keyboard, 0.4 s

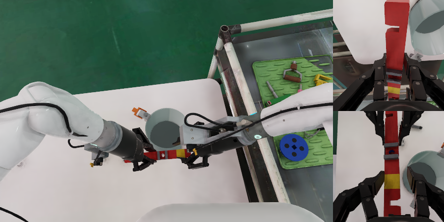R 35 764 205, -63 78 0, -6 -4 100, 38. L -42 794 196, 37 93 4, -6 -2 100, 27. Camera 1037, 0 92 40, 100 0 0

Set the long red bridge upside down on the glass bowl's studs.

R> x1 L> s1 x27
